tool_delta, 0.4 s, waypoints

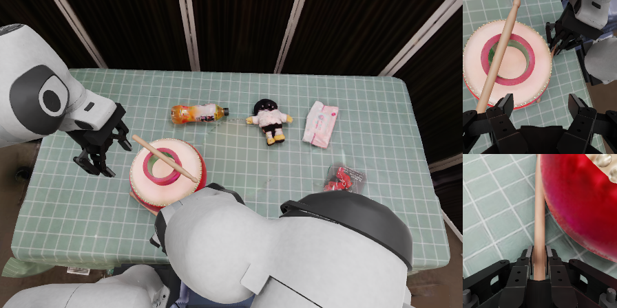R -171 850 64, -39 86 32, 57 -5 82, 15. L -271 604 206, 20 94 -28, -31 -21 -93, 70. Camera 874, 1 94 35, 100 -1 0

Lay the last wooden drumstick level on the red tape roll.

R500484481499499502486 L454539486488523478499
